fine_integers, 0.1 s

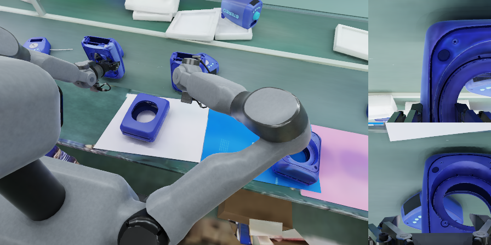R 658 -187 167, 71 0 -71, 0 100 -1, 87. L 747 275 96, 89 0 -46, -1 100 0, 34. Camera -21 -282 860, 52 12 -84, 24 -97 1
65808,-18696,16726,-90,23572,-95,8672,74666,27476,9649,-74,20497,12,3400

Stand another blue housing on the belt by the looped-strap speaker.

65819,-18685,16742,-87,23555,-85,8780,75360,27503,9901,-49,20332,97,0
